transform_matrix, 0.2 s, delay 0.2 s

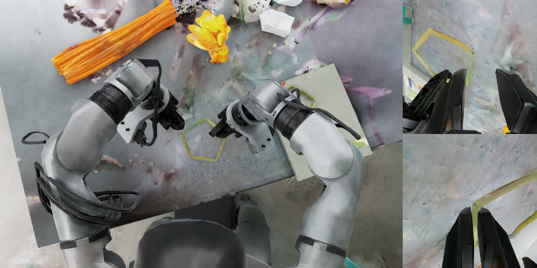R 265 -27 61, -20 39 -90, -68 60 41, 3. L 279 63 96, -23 -36 -90, 66 62 -42, 28. Camera 151 1 871, 13 1 -99, 4 -100 -1
right matrix: -0.701 -0.684 -0.203 0.265 -0.699 0.602 0.386 -0.027 -0.142 0.412 -0.900 0.061; gripper: 0.003
left matrix: -0.712 0.662 -0.234 0.279 0.697 0.623 -0.356 0.063 -0.090 -0.416 -0.905 0.096; gripper: 0.028

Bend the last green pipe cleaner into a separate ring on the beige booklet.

right matrix: -0.808 -0.570 -0.149 0.261 -0.579 0.720 0.383 -0.057 -0.112 0.396 -0.912 0.062; gripper: 0.000
left matrix: -0.832 0.526 -0.174 0.272 0.549 0.738 -0.392 0.106 -0.078 -0.422 -0.903 0.123; gripper: 0.041
